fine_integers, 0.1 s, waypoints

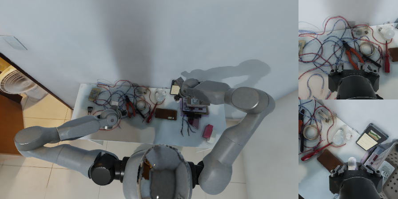R 486 -132 149, 16 10 -98, 62 -78 2, 27. L 380 248 128, 46 -9 -88, -17 -99 1, 47. Camera 26 38 1255, 37 2 -93, 7 -100 0
48594,-13237,14911,-29100,-10208,-2815,2711,38039,24774,12753,29925,-2532,7409,4706

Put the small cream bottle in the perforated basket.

48847,-13721,20253,-29441,-9587,-3260,1132,38062,24740,12804,29941,-2520,7405,4762
